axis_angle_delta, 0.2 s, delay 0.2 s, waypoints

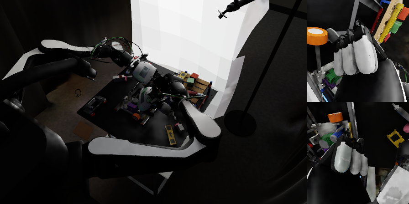R 389 -124 65, -11 -43 -89, 11 -90 42, 79, tips 33 122 72, 35 19 80, 23 74 6, 39 72 -7, 54 70 -19. L 542 45 32, -9 1 -100, -4 -100 -1, 32, tips 36 -102 74, 36 -44 77, 19 -74 13, 34 -73 -1, 49 -73 -14. Camera -164 -429 899, 55 34 -77, 53 -85 0

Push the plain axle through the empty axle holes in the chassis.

right position: 0.0 0.0 0.0; rotation: 0.26 0.30 -0.92 0.2; gripper: 8.5; thumb: 0.0 0.0 0.0; index: 0.0 0.0 0.0
left position: -1.1 0.2 0.0; rotation: 0.79 0.59 0.14 0.5; gripper: 0.0; thumb: 0.0 0.0 0.0; index: 0.0 0.0 0.0; little: 0.0 0.0 0.0
